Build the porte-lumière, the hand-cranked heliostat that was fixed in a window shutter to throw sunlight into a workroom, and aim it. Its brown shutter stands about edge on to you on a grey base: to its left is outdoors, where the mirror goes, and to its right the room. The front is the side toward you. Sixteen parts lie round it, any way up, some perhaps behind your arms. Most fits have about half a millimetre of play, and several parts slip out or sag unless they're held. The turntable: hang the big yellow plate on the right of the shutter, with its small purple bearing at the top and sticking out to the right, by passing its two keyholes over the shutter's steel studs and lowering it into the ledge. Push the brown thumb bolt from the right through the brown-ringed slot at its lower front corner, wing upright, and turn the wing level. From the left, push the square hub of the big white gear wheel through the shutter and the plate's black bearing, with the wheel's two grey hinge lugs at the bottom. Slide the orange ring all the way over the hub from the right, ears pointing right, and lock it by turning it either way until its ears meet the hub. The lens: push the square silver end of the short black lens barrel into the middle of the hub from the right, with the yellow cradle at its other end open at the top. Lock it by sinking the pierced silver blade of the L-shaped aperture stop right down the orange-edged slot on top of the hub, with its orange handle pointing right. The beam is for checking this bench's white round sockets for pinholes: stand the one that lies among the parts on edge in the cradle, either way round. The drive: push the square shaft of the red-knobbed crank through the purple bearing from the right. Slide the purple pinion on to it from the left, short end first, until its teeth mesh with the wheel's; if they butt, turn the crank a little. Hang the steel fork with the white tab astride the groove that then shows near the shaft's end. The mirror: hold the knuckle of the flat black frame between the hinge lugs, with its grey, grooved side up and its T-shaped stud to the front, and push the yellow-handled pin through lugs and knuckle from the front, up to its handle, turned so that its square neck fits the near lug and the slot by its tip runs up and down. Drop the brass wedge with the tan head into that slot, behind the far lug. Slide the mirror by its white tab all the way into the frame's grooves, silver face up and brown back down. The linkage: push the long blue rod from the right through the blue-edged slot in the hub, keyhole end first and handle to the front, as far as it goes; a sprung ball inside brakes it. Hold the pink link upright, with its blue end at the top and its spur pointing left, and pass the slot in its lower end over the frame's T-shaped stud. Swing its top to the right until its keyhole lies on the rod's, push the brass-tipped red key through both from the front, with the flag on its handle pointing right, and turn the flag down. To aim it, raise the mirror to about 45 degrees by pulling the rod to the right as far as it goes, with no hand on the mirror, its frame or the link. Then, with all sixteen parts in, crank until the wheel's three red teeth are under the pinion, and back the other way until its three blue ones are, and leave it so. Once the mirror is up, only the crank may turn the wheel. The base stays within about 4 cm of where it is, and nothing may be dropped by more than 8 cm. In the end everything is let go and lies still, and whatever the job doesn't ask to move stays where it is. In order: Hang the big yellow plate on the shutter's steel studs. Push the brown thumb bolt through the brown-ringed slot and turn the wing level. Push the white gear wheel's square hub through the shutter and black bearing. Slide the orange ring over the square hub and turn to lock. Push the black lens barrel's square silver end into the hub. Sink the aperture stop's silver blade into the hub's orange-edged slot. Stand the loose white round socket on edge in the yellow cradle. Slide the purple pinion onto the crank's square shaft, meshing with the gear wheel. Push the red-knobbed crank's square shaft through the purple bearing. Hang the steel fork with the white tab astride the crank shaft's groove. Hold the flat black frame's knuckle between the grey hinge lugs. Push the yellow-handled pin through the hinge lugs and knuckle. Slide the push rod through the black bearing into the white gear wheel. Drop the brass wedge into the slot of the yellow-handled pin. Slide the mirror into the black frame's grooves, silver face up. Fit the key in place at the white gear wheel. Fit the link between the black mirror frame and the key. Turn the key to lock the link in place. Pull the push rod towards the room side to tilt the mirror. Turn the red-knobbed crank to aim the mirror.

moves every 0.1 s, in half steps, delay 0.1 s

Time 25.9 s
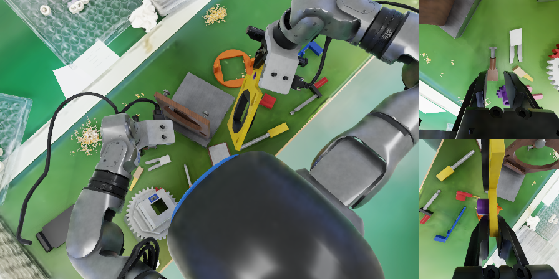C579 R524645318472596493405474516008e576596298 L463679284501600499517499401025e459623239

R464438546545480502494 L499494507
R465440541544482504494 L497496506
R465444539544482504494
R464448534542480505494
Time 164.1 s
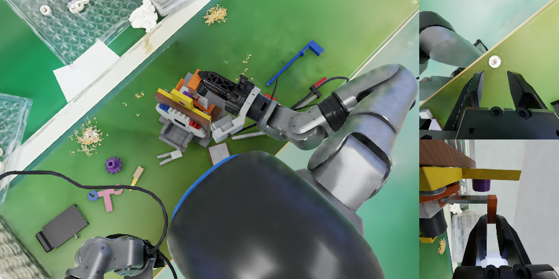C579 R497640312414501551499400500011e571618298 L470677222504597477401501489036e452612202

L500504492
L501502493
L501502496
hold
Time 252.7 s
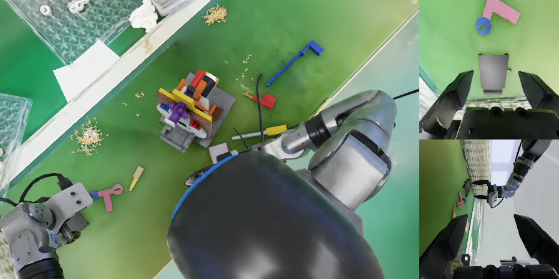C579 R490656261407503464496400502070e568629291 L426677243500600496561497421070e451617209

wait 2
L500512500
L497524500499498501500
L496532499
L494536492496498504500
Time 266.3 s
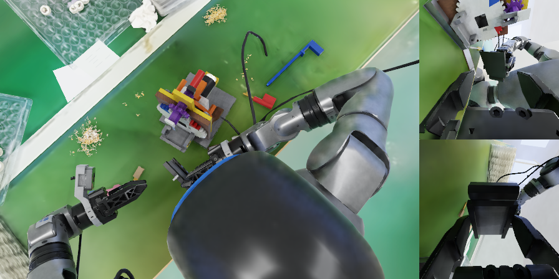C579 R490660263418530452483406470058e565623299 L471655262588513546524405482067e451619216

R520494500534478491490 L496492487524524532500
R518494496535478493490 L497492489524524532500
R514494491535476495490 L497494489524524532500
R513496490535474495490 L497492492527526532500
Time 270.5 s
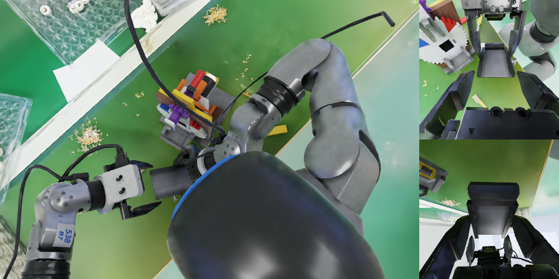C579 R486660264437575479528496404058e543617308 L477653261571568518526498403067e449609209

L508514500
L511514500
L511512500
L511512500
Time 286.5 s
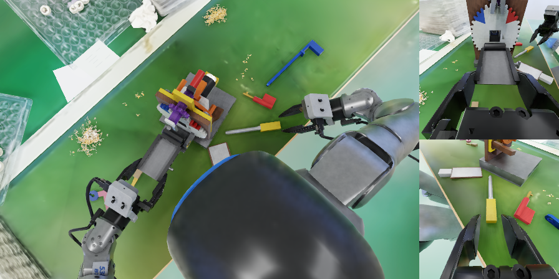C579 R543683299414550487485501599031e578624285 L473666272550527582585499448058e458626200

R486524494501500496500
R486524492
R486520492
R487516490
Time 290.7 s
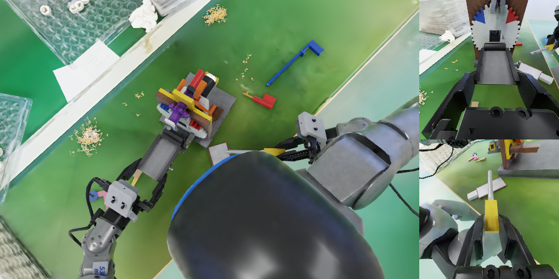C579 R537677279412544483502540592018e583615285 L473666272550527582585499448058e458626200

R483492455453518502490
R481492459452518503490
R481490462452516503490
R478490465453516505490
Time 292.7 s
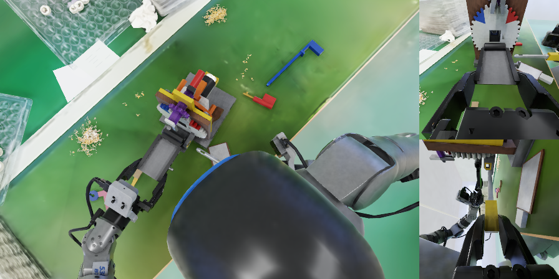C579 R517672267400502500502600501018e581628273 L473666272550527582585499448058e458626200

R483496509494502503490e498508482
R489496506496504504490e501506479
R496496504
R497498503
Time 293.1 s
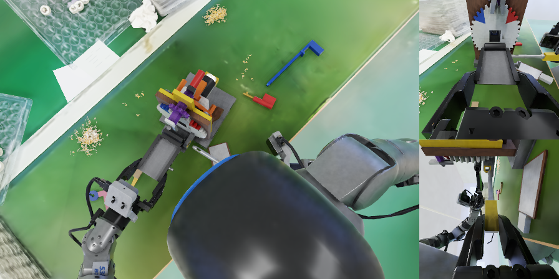C579 R515672268400502502502600498018e581629271 L473666272550527582585499448058e458626200

R497496500
R497494500
R496494499
R497496500
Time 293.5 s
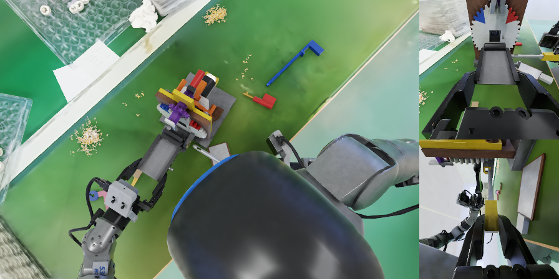C579 R515672269400502501502600499018e580629271 L473666272550527582585499448058e458626200

R497496500
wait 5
L500504500
L501506499
L500508500
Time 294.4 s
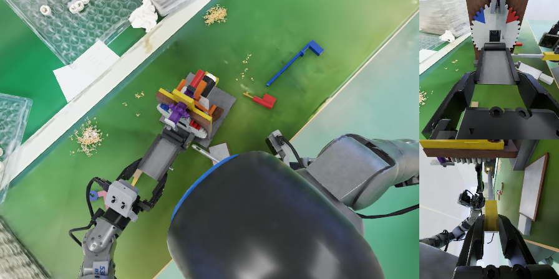C579 R515672269400500501500600499018e580630271 L473666272550527582585499448058e458626200

L501510499
L501510499
L503510497
L503510497
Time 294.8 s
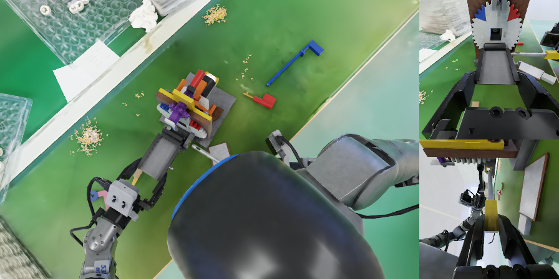C579 R515672269400500501500600499018e580630271 L473668272550527582586500448058e458627201

L503510497
L503510497
L501512496
L501514496499498501490
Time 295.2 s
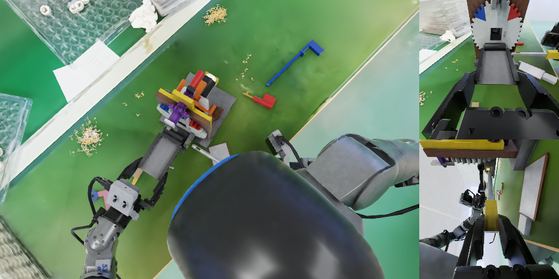C579 R515672269400500501500600499018e580630271 L473668273550526583586500448058e459628201

L501518496
L503522497
L503526497
L501526493494500503490
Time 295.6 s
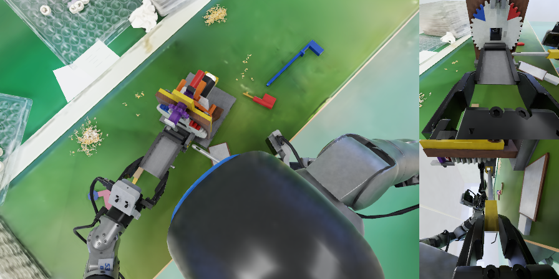C579 R515672269400500501500600499018e580630271 L474669273550524583586502449058e459629202

L500522492493500501490
L500520489492500503490
L498518490492498500490
L501518490492500500490
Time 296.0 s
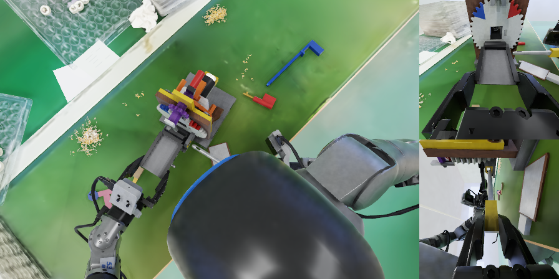C579 R515672269400500501500600499018e580630271 L474670274549524584586503449058e460630203

L501518490492500500490
L500516492493500501490
L499512493
L500508494
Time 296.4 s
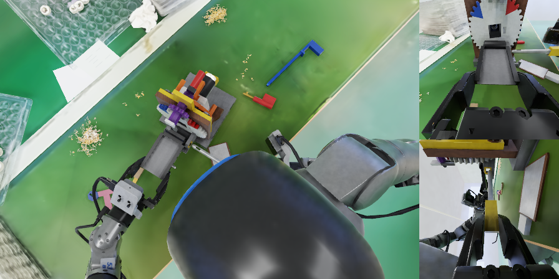C579 R515672269400500501500600499018e580630271 L474670273550525583585502448058e460630203

L500500500500500500490
L500500500
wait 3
L501502499497498497490
L503504497494498492490
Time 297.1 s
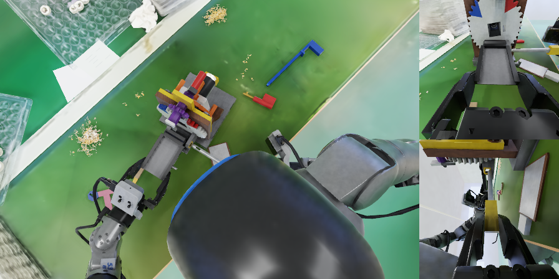C579 R515672269400500501500600499018e580630271 L475671273550525583585502448058e460630202

L503504497491498489490
L503506497490496487490
L504508496490496487490
L504506496491496486490
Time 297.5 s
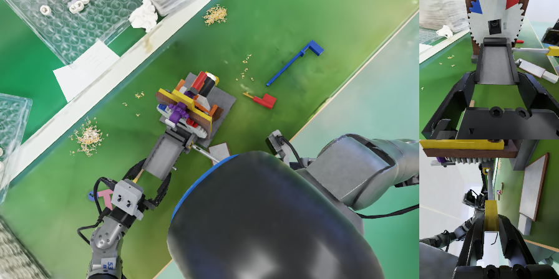C579 R515672269400500501500600499018e580630271 L475672272550526582586496449058e460630202

L503504497493496490490
L501502499497498494490
hold
hold
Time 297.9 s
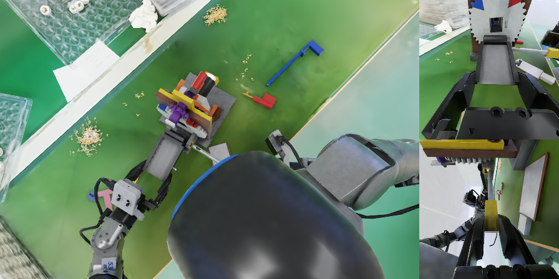C579 R515672269400500501500600499018e580630271 L475673272550527582586491450058e460630202

hold
hold
hold
hold
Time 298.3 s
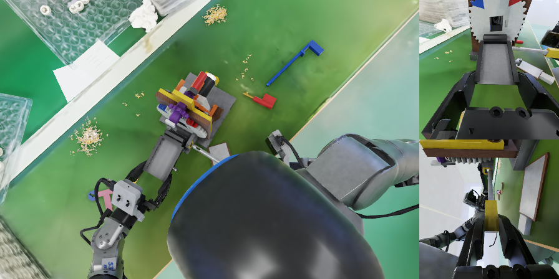C579 R515672269400500501500600499018e580630271 L475673272550527582586490451058e460630202

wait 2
L501496501
L501494501
L501494501
L503494500
L504494499
L506494500
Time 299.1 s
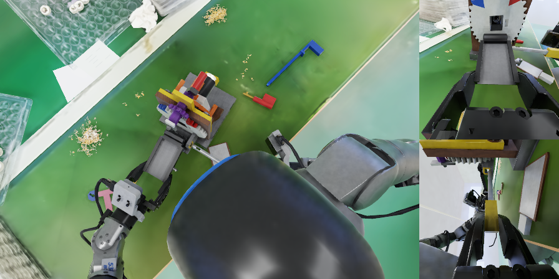C579 R515672269400500501500600499018e580630271 L475673271550528582587490451058e460630202

L506494500499502499490
L504494501497504500490
L504494501494504500490
L500488506497504503490
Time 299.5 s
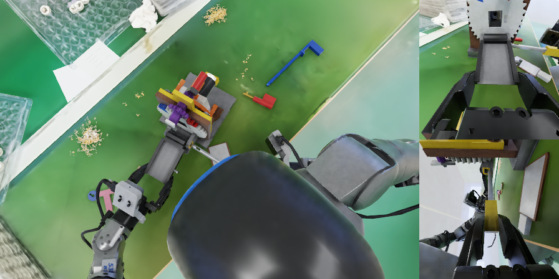C579 R515672269400500501500600498018e580630271 L476674270550531581586487451058e459629201

L500478511500506503490
L500478511500506503490
L500480511
L502482510
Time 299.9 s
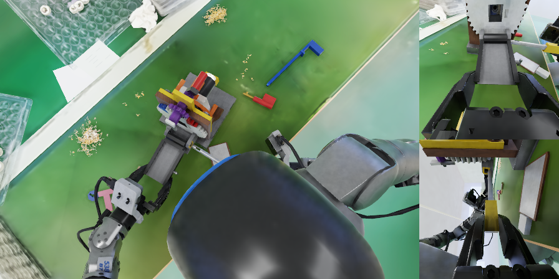C579 R515672269400500501500600498018e580630271 L475674270551537578585486450058e458627201

L502482510507502499490
L500482511508502500490
L500482511508502500490
L502484510508502500490
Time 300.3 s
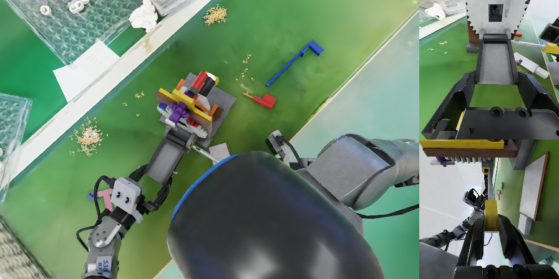C579 R515672269400500501500600498018e580630271 L475674270552537577585485450058e458627201

L501488507
L500490506
L501494504
L501496504
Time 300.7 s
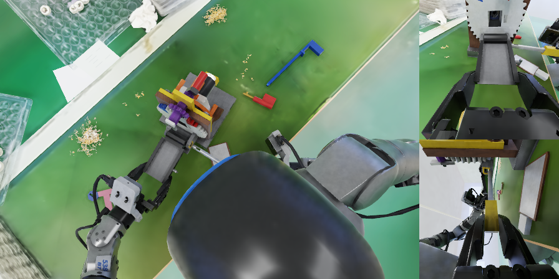C579 R515672269400500501500600498018e580630271 L475672271552535578585487449058e458627202

hold
hold
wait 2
L500500500494500500490
L500500500490500502490
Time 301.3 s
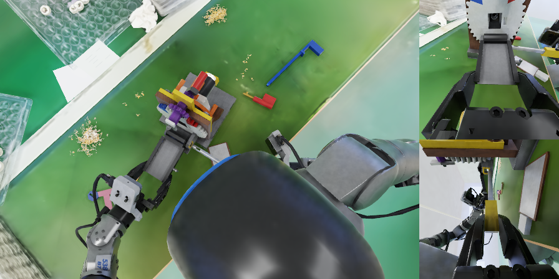C579 R515672269400500501500600498018e580630271 L475672271552534578585487449058e458626202

L500502497486502503490
L499504496486502503490
L499508496484502504490
L500510494483500503490
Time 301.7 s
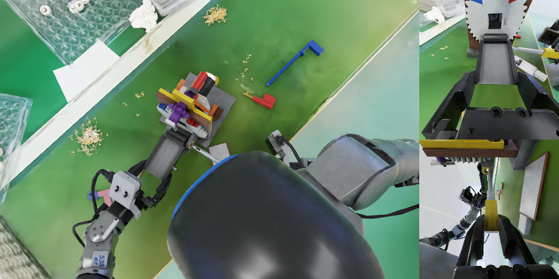C579 R515672269400500501500600498018e580630271 L475671272553539575584485448058e456624202

L500510494486500503490
L499510496490500504490
L497510497496500507490
L496508496500500508490
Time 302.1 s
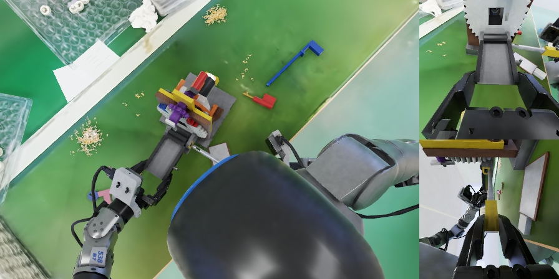C579 R515672269400500501500600498018e580630271 L476672272553544572584484449058e455623203

L494508497502500510490
L493506499503500511490
L491506497504498513490
L494506497504498513490
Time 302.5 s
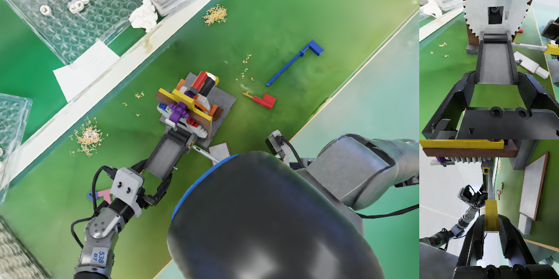C579 R515672269400500501500600498018e580630271 L476672272551545573585488448058e455623203

L493506499504500513490
L491506497503500511490
L490506499504500513490
L490506499504498513490
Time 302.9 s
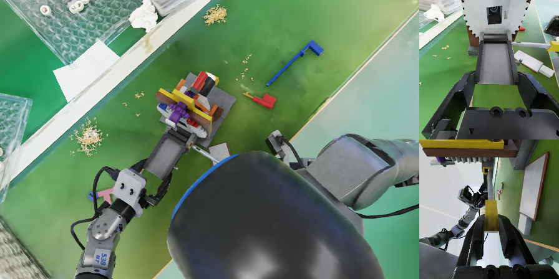C579 R515672269400500501500600498018e580630271 L475672272549545574585494448058e456623202

L491506497502498510490
L493504496500498506490
L493504496
L494506497
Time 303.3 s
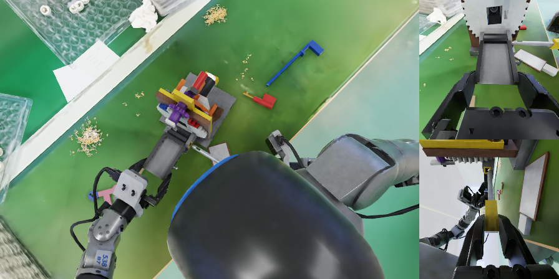C579 R515672269400500501500600498018e580630271 L475672272548545575585498448058e456623202

L494506497
L494506497
L494504497
L494504497
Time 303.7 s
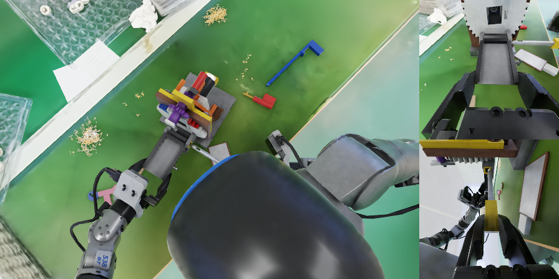C579 R515672269400500501500600498018e580630271 L475672272547545576585498448058e456623202

L497504497
L497504497
L496504499
L496502499
L497502497
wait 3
L501498504
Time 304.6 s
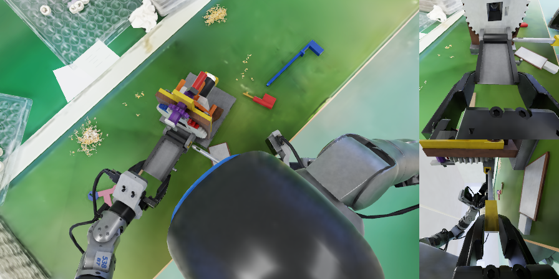C579 R515672269400500501500600498018e580629271 L474673271547547575585498448058e456623202

L500498503
L500498503
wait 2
R500498500499498499490
R500494500 L500500503499502499490
R499492501497498497490
R499492501 L497500503
R499494501497498494490e511492483 L499500501499500496490
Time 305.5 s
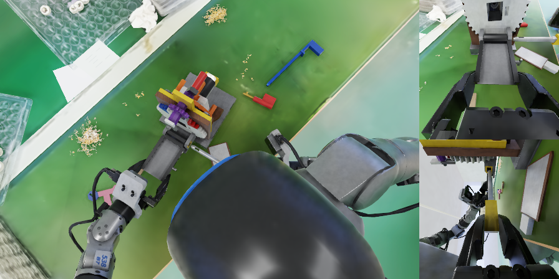C579 R514671269400501500501600498018e581629271 L474673272547547575585498447058e456623202

R499494504e510494479 L499502501
R500494503
R499496504
hold
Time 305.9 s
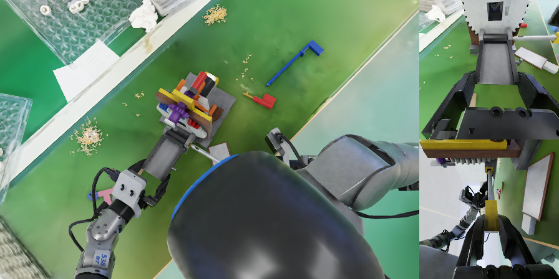C579 R514670269400503500503600497018e582628269 L474673272548546574585497447058e456624202

hold
hold
R499500499 L499500501497500497490
R496498499499502499490
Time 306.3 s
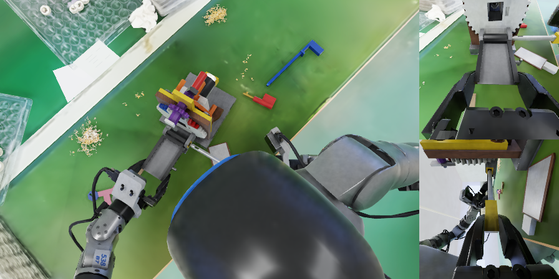C579 R514670269400503499503600497018e582628269 L474673272548546574585496447058e456624202

R494498500 L497502500497500497490
R493498501 L499502499496500496490
R493500504
R492500506e498506484
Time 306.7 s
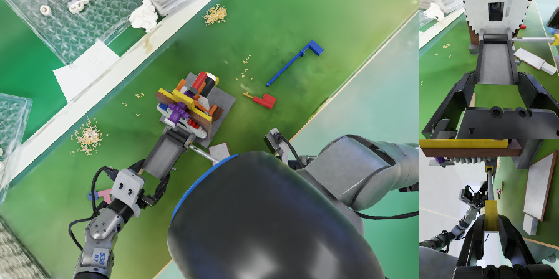C579 R513670269400504500504600496018e582628269 L474673272550546573584494447058e456624203

R492498506e497506483
R494500506
R494500506
R492500506
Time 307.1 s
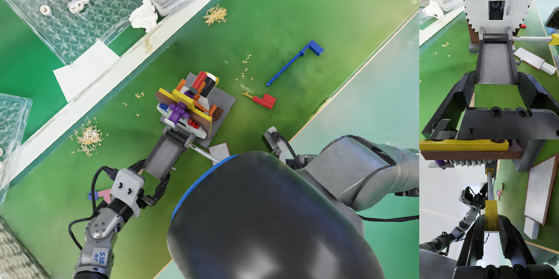C579 R512670270400504500504600496018e582628267 L474673272550547573585493447058e456624203

R489500506
R487500507
R486498509
R486498509497500500490e494508489
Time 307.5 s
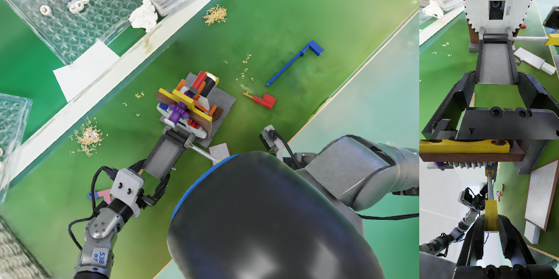C579 R511670271400504500504600497018e581629267 L474673272550547573585493447058e456624203

R485498507e494508486
R482500510
R486500509
R487500507
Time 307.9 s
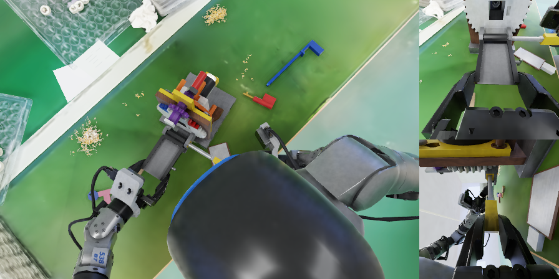C579 R508670272400504500504600496018e580630266 L474673272550547573585493447058e456624203

R486500509
R486500509
R485500507
R483500509
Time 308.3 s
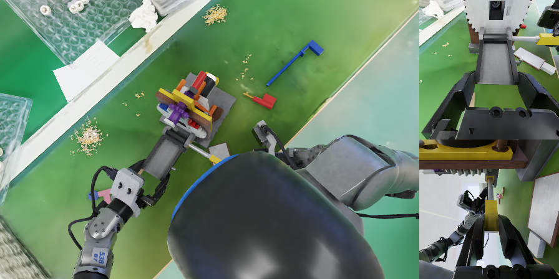C579 R507670273400505500505600497018e579631267 L474673272550547573585493447058e456624203

R485500507e490510490
R483502509e489512489
R483502511
R486502509
